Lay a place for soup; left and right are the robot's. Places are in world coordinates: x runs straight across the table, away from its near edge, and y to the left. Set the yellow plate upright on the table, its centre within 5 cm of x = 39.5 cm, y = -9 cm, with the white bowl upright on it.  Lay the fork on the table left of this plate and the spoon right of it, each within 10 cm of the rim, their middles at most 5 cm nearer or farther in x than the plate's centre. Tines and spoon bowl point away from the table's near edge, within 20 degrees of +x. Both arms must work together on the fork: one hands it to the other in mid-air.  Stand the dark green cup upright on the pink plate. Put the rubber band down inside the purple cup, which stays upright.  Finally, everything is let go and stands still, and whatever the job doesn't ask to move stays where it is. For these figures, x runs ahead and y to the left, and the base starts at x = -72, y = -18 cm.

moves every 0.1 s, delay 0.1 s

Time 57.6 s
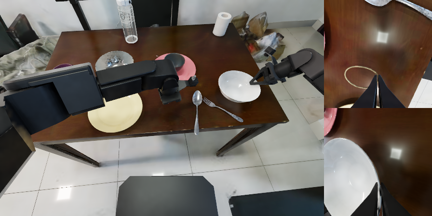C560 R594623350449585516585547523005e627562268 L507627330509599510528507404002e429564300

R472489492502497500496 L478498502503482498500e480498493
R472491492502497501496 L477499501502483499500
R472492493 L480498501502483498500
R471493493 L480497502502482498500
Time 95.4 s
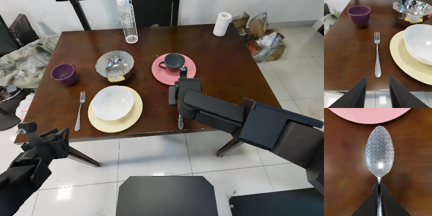C560 R518630333499594534600501500004e582583288 L415619298492548587600499510034e371551223

R474495508501496500496
R478500507501496499496
R477505508501495498496e479492512
R469504508501494498496e473492513
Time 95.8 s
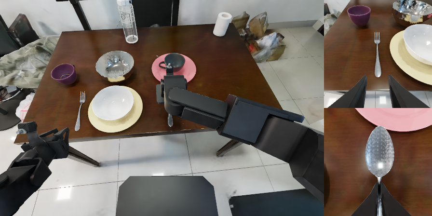C560 R506630335496594534600502506004e573583291 L415619298492548587600499510034e371551223

R474498508502494499496
R484502507502497499496
R491507506501498498496
R490507504500497499496
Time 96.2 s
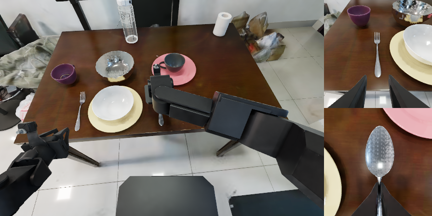C560 R496632337495594535599501513004e565582293 L415619297492548587600499510034e371551223

R490504502
R495505502
R499506502
R500508501
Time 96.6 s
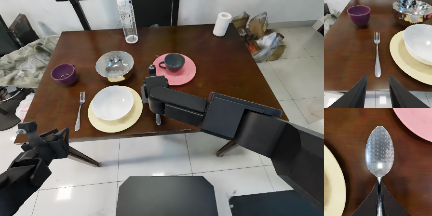C560 R493633338494593535599501515004e562582293 L415619297492548587600499510034e371551223

R499508500
R498507500
R498507500
R499504500
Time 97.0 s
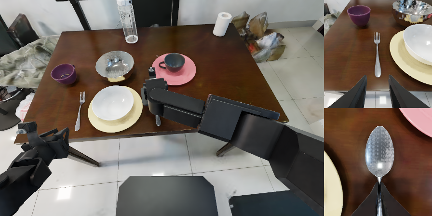C560 R493637338494593535599500515004e561583292 L415619297492548587600499510034e371551223

hold
hold
hold
R501500500500500500522
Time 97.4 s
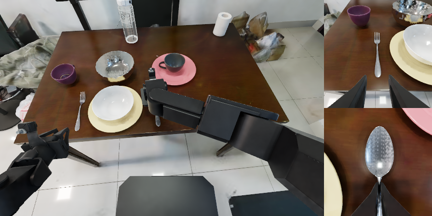C560 R493637338494594535599500515004e560584292 L415619297492548587600499510034e371551223

R501500500500500500522
R501500500500500500517
hold
hold
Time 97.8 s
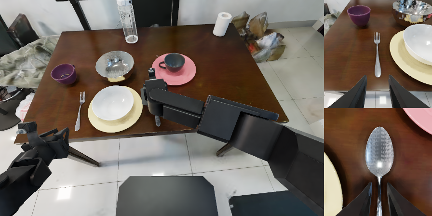C560 R492637338494594535599501515024e560584292 L415619297492548587600499510034e371551223

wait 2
R501480497
R501460493
R497442497504497501500
R497437500506496501500
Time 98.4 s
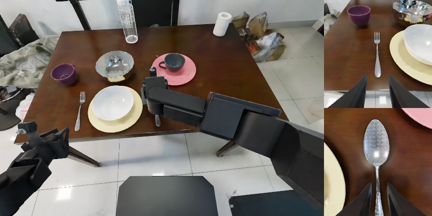C560 R494630335496595530599501512024e561581294 L415619297492548587600499510034e371551223

R498462499505496500500
R499486499503496500500
R502500498
R503501498
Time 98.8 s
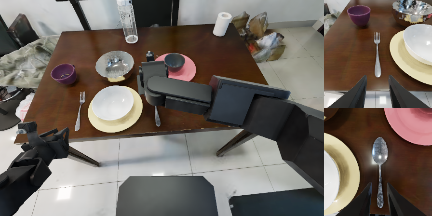C560 R492617336494594534599501514024e563573301 L415619297492548587600499510034e371551223

R503501498
R503501498
R502501499
hold
hold
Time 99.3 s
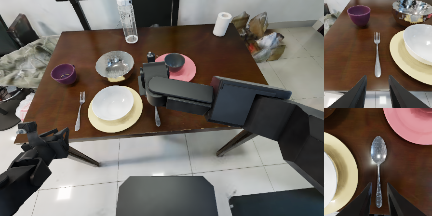C560 R493617335494594534599501515024e563573300 L415619297492548587600499510034e371551223

hold
hold
hold
hold
